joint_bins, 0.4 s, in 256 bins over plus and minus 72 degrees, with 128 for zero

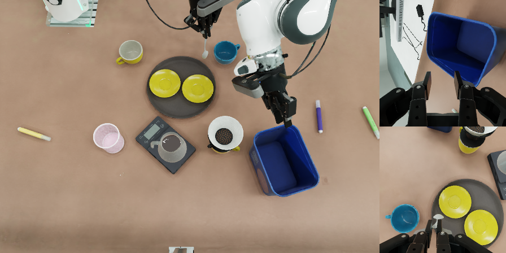R joints 56 13 11 -110 -17 136 43, 296 74 261, 25 17 -95, 56 -83 0, 11. L joints -29 8 -2 -123 68 134 -22, 599 297 264, 65 37 -67, -58 -33 -75, 38. Camera 880 28 1038, -32 -1 -95, -1 100 0

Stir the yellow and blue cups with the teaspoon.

128 128 128 128 128 128 128 0 128 128 128 128 128 128 128 108
